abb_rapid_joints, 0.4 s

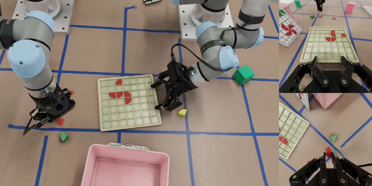R joints 93 -72 114 -134 -90 -41, 523 -216 54, 0 0 -100, 69 -72 0, 25. L joints -81 -113 -140 -17 45 90, 421 117 10, 9 -70 -71, -99 -14 0, 89. Camera 866 10 817, -50 6 -87, 0 100 7
T_ROB_R: MoveAbsJ [92.9,-71.9,113.6,-133.5,-90.3,-40.9], vmax, fine, tool0;
T_ROB_R: g_MoveTo 24.7;
T_ROB_L: MoveAbsJ [-81.2,-112.9,-140.2,-16.6,45.2,90.2], vmax, fine, tool0;
T_ROB_L: g_MoveTo 88.8;

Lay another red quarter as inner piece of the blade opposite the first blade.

T_ROB_R: MoveAbsJ [110.1,-70.7,116.6,-137.1,-90.7,-29.8], vmax, fine, tool0;
T_ROB_R: g_MoveTo 0.2;
